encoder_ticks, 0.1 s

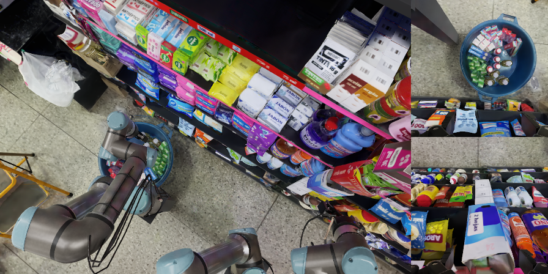R joints 44 -127 109 -95 -70 -41, 377 -353 1226, 50 -1 -87, 1 100 -1, 88. L joints 107 -110 146 -130 -89 14, 240 507 872, 6 4 -100, -6 100 4, 87. Camera 142 32 2189, 20 13 -97, 55 -84 0
2550,606,3292,964,1254,1578,88,3262,801,3704,570,1038,2204,87

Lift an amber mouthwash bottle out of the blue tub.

2550,606,3292,964,1254,1578,88,3335,837,3769,517,1021,2267,87
